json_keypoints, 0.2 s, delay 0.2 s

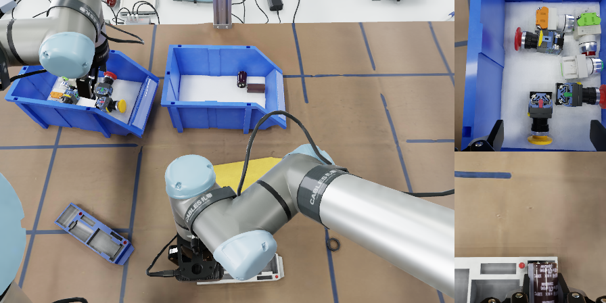R 216 51 51, -34 -1 -94, -3 100 0, 29. L 660 330 139, 5 26 -96, 99 -16 0, 88. Camera 152 2 771, 44 -1 -90, -2 -100 0
{"right": {"points": [256.4, 52.6, 164.1, 216.5, 27.0, 51.2, 214.9, 75.5, 51.2]}, "left": {"points": [654.3, 298.3, 254.3, 712.8, 321.3, 138.8, 606.6, 338.1, 138.4]}}

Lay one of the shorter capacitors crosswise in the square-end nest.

{"right": {"points": [256.7, 51.8, 157.6, 216.3, 33.8, 44.9, 215.2, 66.6, 44.8]}, "left": {"points": [654.3, 298.2, 254.3, 713.0, 321.4, 138.9, 606.7, 338.0, 138.4]}}
